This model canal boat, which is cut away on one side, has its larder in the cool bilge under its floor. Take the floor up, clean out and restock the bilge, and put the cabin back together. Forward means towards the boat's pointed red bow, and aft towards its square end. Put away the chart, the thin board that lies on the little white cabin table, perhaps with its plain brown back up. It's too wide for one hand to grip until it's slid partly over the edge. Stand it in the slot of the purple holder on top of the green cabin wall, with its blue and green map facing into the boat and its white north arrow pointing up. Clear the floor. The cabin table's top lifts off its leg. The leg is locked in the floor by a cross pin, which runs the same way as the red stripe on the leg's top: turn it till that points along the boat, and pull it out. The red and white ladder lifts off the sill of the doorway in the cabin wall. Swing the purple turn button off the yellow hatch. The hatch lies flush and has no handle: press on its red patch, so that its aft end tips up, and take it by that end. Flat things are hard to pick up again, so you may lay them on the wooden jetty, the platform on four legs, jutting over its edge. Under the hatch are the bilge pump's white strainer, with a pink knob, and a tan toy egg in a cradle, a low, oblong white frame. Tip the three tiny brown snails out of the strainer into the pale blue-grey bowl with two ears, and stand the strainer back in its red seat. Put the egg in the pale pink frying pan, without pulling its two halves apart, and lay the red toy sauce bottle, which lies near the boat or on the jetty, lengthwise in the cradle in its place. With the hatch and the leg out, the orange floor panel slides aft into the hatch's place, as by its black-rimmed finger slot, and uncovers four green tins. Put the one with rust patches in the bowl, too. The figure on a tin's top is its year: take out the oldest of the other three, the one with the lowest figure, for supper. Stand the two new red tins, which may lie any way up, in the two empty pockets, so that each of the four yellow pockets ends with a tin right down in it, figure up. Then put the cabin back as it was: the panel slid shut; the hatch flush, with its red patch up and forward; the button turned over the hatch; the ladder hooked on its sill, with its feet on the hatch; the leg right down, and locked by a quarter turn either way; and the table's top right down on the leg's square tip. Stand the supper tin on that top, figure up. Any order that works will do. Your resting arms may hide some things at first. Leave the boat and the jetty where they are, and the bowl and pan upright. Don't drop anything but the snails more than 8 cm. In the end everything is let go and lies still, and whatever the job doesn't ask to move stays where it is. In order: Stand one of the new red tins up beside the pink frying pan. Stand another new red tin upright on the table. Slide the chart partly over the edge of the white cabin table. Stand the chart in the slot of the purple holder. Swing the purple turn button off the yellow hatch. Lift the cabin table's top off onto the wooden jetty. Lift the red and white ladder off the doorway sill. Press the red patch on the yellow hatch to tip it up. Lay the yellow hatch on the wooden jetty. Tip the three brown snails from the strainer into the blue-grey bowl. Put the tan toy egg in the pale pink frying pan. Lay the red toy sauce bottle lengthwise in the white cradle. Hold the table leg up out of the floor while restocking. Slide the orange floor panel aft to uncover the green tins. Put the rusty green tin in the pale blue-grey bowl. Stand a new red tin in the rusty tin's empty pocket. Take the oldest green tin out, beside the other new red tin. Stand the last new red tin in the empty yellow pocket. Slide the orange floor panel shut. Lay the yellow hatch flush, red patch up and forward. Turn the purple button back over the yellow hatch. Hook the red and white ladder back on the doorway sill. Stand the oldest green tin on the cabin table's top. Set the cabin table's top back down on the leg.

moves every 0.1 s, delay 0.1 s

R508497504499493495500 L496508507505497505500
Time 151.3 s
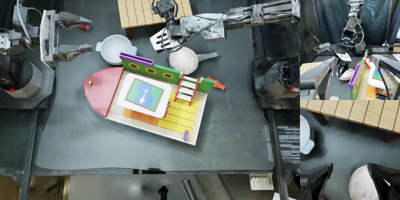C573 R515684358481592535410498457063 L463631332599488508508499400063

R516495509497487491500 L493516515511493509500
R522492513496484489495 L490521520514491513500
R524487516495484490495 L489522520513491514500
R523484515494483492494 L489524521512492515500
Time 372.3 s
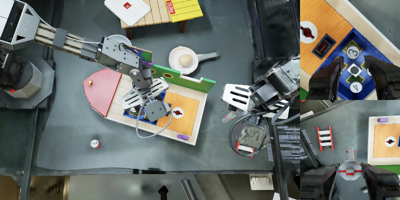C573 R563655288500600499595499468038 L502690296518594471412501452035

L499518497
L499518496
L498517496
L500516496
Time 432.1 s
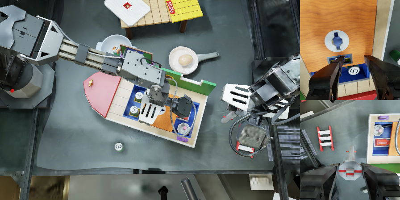C573 R563655288500600499595499468038 L501690295493599487469486406035

L503496504
L503496504
L503496503
L503497503
L502497502
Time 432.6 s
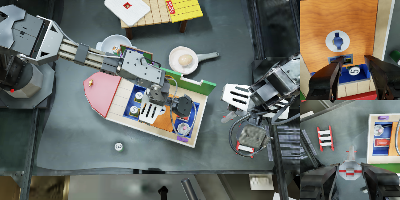C573 R563655288500600499595499468038 L501690295494599487469486406035

L501497501
L501497500
L501498500
hold
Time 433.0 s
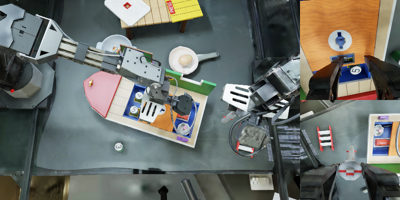C573 R563655288500600499595499468038 L501690296495599487470486406035

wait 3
L498499501
L496498500
L495497502
L493498502
L494500501
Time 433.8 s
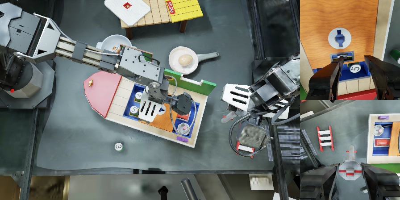C573 R563655288500600499595499468038 L500688296495599487470486406035

L496501501
L498502501
L498501500
L499504500
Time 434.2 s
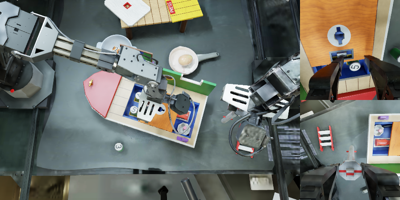C573 R563655288500600499595499468038 L500688296495599487470486406035

L499507500
L499509500
L500511501
L499512500
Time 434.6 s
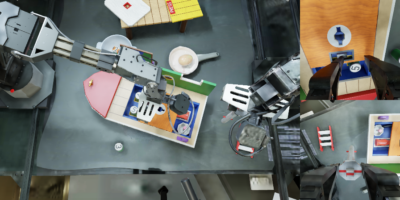C573 R563655288500600499595499468038 L499690296496599487470487406035

L499514500
L499512500
L498510500
L494509502
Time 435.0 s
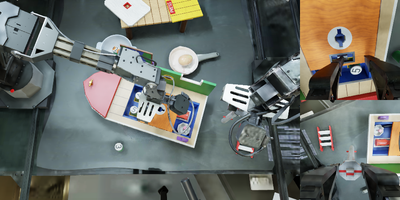C573 R563655288500600499595499468038 L500691296497599487470487406035

L490509503
L489507503
L488506504
L487505505
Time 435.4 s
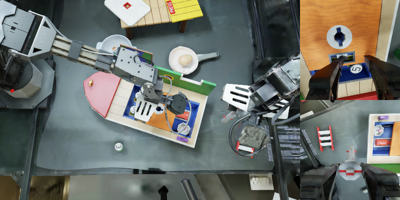C573 R563655288500600499595499468038 L498692297497599487470487406035

L486506504
L487506505
L487505504
L486506505
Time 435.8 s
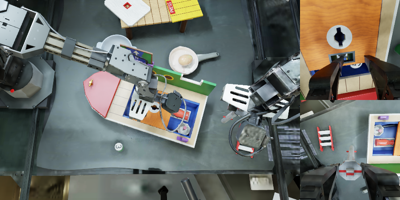C573 R563655288500600499595499468038 L494692298497599487470487406035

L486506504
L487506504
L488506504
L490505503
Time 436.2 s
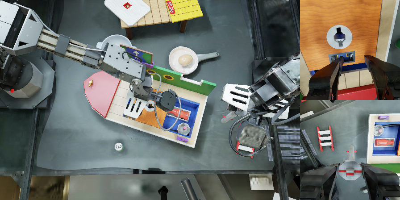C573 R563655288500600499595499468038 L490692299497599487470487406035

L490506503
L490506503
L492505503
L492505503
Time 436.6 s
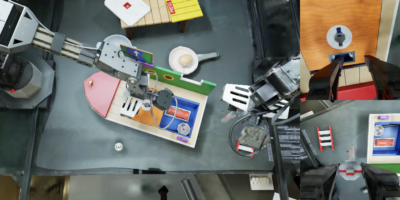C573 R563655288500600499595499468038 L488692300497599487470487406035

L491505503
L494505502
L496505502
L497506501
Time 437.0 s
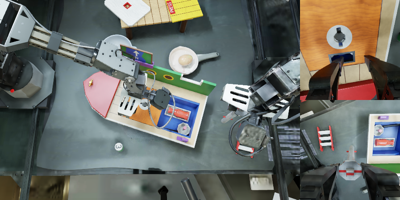C573 R563655288500600499595499468038 L486692300497599487470487406035

L497506501
L497505501
L497505501
L498505501
L498505501
L499495500
L500484500
L498474502499500497500
L500466503497500492500
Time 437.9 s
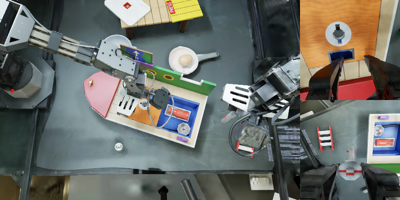C573 R563655288500600499595499468038 L484690301494599487470486406035

R485500503 L494471505495499487500
R472500507501501500490 L487481508494499485500
R467499508 L487489507495499486500
R464499510 L488491507496498486500
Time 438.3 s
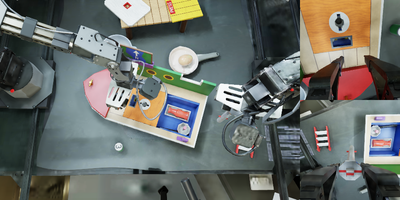C573 R558656289500600499595499468038 L481681303508598482468486406035

R461498509 L487493507496498486500
R459498510 L487493507496498486500
R457497511 L487493507497498486500
R457497511 L488493507498498485500
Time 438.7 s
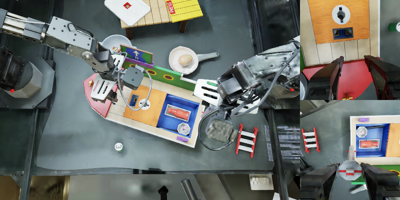C573 R545656291500600500595499467038 L476678306525594479468487406035

R458497511 L488493506498498485500
R458497511 L489494507499498485500
R457497511 L488495507499498486500
R458496511500501501490 L489496507499498486500
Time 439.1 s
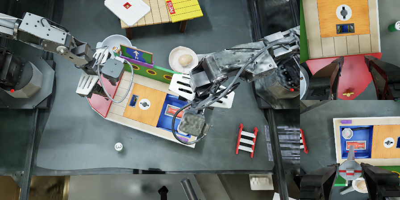C573 R530656295501600500594499467038 L471675309543588478467492406035

R458495511 L489496507500498486500
R458495512 L489496507500498486500
R458495511 L489497506500498487500
R460495512499501501490 L494500504500498492500
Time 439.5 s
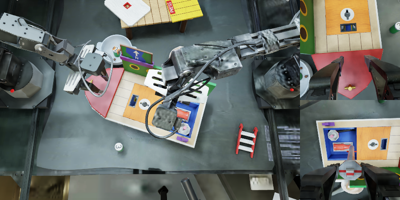C573 R516656298501600500594499467038 L466673311558579479468498405035

R464495511 L499502501500499497500
R469495509 L501503500
R475494507 L502503499
R485493505 L502504499
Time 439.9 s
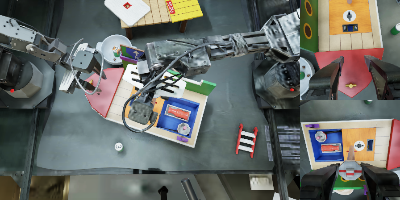C573 R504657301502600500594498466038 L465672312563575480469500405035

R488496504 L502504499
R490498503 L502504499
R490499504 L501502499
R492498503
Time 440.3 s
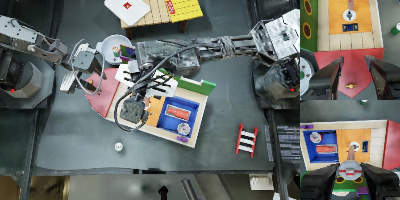C573 R500658302502600500594498466038 L465673312562576480469500405035

R493497503
R495498502
R497499502
R497500502
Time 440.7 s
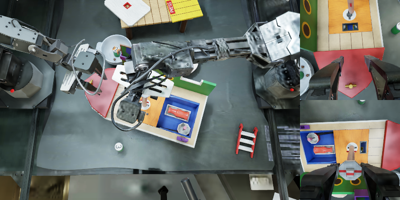C573 R498660302502600500594498466038 L465673312562576480469500405035

R499499503 L502498500
R500498503
R501496502
R501496502
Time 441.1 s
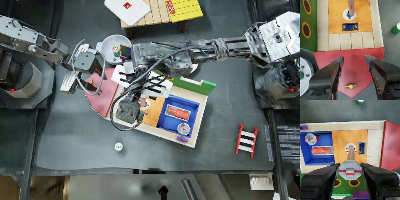C573 R497661302501600499594499466038 L465673312562576480469500405035

R501496502
R501496502
R501495502
R501495502
R501495501
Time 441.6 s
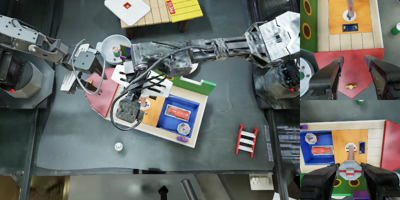C573 R497662303501600499594499466038 L465673312562576480469500405035

R500495500
R500494500
R500494500
R500496500
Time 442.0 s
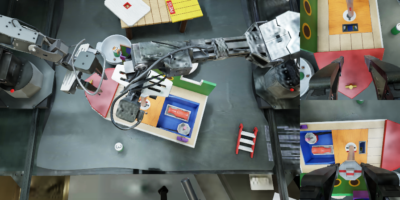C573 R497661303501600499594499466038 L465673312562576480469500405035

R500497500
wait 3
R501500501
R503500501
R504501502
